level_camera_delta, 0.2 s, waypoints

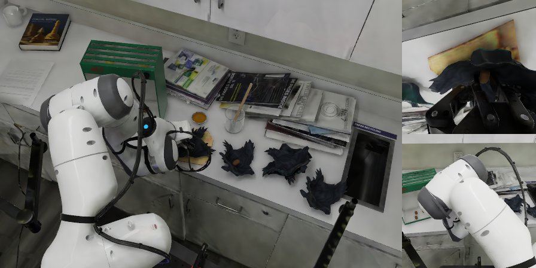R -55 1196 844, 34 85 41, -78 0 63, 26. Camera 1227, 0 80 60, 100 0 0

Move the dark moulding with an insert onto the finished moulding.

R496471495500499500501
